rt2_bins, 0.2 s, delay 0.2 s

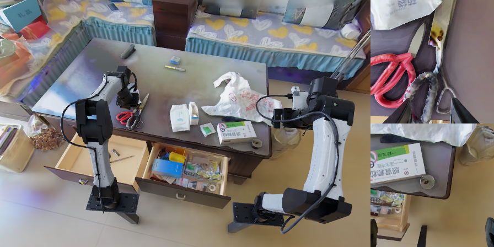R 269 -351 629, 47 0 -88, 3 -100 2, 98. L 449 310 415, 19 -7 -98, 6 -99 9, 35. Camera -177 10 1217, 57 2 -82, 7 -100 3

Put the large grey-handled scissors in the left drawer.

0 128 128 128 128 128 128 0 131 128 128 128 126 129 165
